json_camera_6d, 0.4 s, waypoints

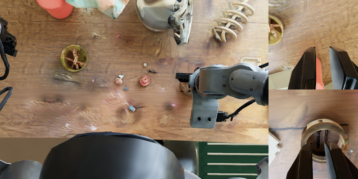R 142 -8 677, 1 5 100, -100 -8 2, 11. L -244 -91 569, 0 6 100, -93 -36 2, 14. Camera 705, -1 -4 -100
{"right": {"position": [0.142, -0.008, 0.677], "rotation": [-0.080, 0.996, -0.046, -0.997, -0.079, 0.015], "gripper": 0.011}, "left": {"position": [-0.244, -0.091, 0.569], "rotation": [-0.358, 0.932, -0.051, -0.934, -0.358, 0.023], "gripper": 0.014}}

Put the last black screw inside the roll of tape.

{"right": {"position": [0.138, -0.012, 0.661], "rotation": [-0.015, 0.999, -0.040, -1.000, -0.014, 0.013], "gripper": 0.017}, "left": {"position": [-0.244, -0.091, 0.569], "rotation": [-0.357, 0.932, -0.052, -0.934, -0.357, 0.021], "gripper": 0.014}}
